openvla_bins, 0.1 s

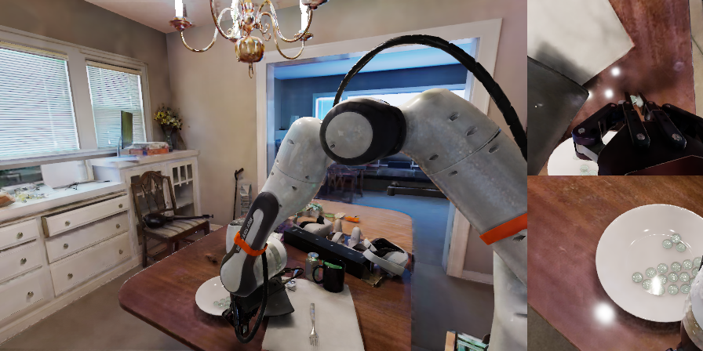R -61 461 766, 0 98 21, -75 13 -64, 17. Camera 621, 0 -98 -20

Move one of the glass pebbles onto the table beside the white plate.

128 118 126 127 128 127 92
